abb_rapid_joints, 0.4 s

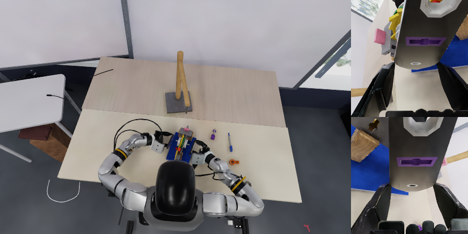R joints -8 -65 27 -35 -4 12 17, 281 -86 88, 68 59 -44, 64 -17 75, 56. L joints -41 56 -45 8 -4 -29 -37, 309 46 86, 29 -84 -45, -65 17 -74, 55. Camera -91 8 1041, 49 1 -87, 7 -100 2
T_ROB_R: MoveAbsJ [-7.9,-65.2,26.9,-34.7,-4.1,12.4,16.9], vmax, fine, tool0;
T_ROB_R: g_MoveTo 55.8;
T_ROB_L: MoveAbsJ [-40.6,55.7,-44.8,7.6,-4.3,-28.5,-36.6], vmax, fine, tool0;
T_ROB_L: g_MoveTo 55.3;

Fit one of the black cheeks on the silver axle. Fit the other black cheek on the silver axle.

T_ROB_R: MoveAbsJ [-7.7,-64.8,27.4,-35.4,-4.4,12.4,16.5], vmax, fine, tool0;
T_ROB_R: g_MoveTo 43.6;
T_ROB_L: MoveAbsJ [-40.7,54.9,-44.8,7.7,-4.5,-29.5,-36.1], vmax, fine, tool0;
T_ROB_L: g_MoveTo 43.7;
